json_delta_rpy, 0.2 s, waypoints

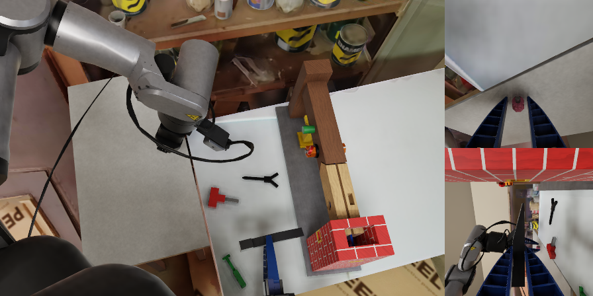R 284 -6 104, 68 73 -1, -1 0 -100, 16. L 327 314 18, -12 24 -96, -89 -46 -1, 30. Camera 152 -21 775, 29 28 -91, 69 -72 0

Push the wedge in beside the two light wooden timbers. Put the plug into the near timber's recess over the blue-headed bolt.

{"right": {"position": {"x": -0.1, "y": 0.0, "z": 0.0}, "rotation": {"roll": 0.2, "pitch": -0.1, "yaw": -0.1}, "grip": 0.00}, "left": {"position": {"x": -5.0, "y": 7.4, "z": 5.1}, "rotation": {"roll": -24.1, "pitch": -11.8, "yaw": 2.8}, "grip": 0.30}}
